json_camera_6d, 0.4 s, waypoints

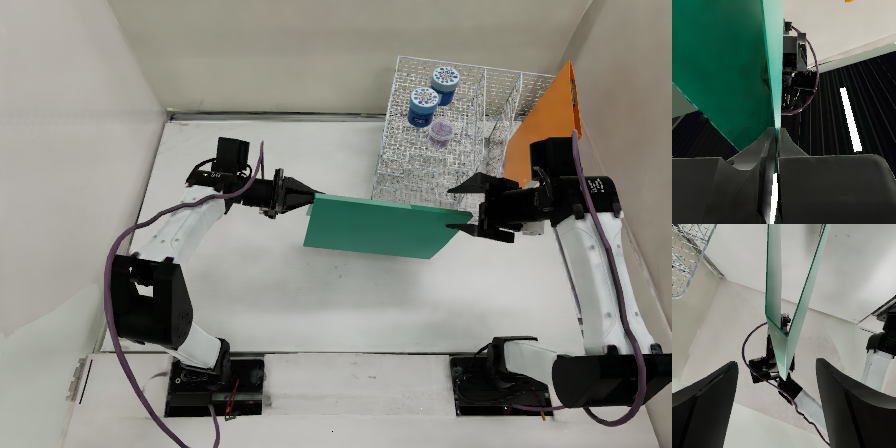R 228 -28 784, -50 7 86, -9 99 -13, 63. L -34 -52 805, 97 12 20, 8 -98 17, 2. Camera 953, -1 -51 -86
{"right": {"position": [0.228, -0.028, 0.784], "rotation": [0.860, 0.146, 0.488, -0.093, 0.987, -0.131], "gripper": 0.063}, "left": {"position": [-0.034, -0.052, 0.805], "rotation": [-0.219, 0.150, 0.964, 0.085, -0.981, 0.172], "gripper": 0.002}}

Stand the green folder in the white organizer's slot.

{"right": {"position": [0.204, -0.015, 0.848], "rotation": [0.860, 0.160, 0.485, -0.103, 0.984, -0.144], "gripper": 0.064}, "left": {"position": [-0.034, -0.052, 0.805], "rotation": [-0.219, 0.149, 0.964, 0.085, -0.982, 0.171], "gripper": 0.000}}
